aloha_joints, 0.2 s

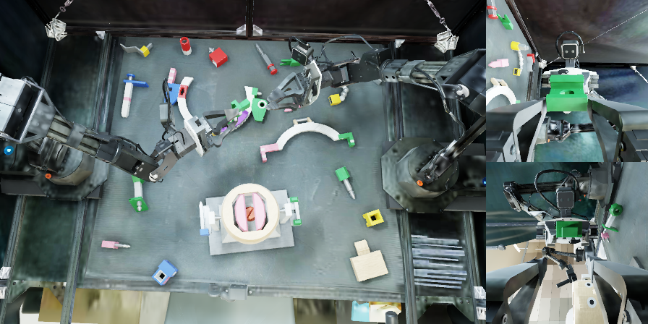R joints -45 9 42 109 76 -52, 115 -58 214, -38 92 0, -1 -1 -100, 41. L joints -12 6 46 -58 -67 -59, 76 24 211, 63 -78 -2, 2 -1 100, 40. Camera -254 -10 1008, 27 1 -96, 4 -100 0
[-0.210, 0.107, 0.805, -1.018, -1.172, -1.025, 0.67, -0.792, 0.151, 0.729, 1.895, 1.326, -0.907, 0.69]

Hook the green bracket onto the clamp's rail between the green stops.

[-0.214, 0.123, 0.795, -0.998, -1.176, -1.022, 0.00, -0.792, 0.151, 0.729, 1.895, 1.326, -0.907, 0.69]
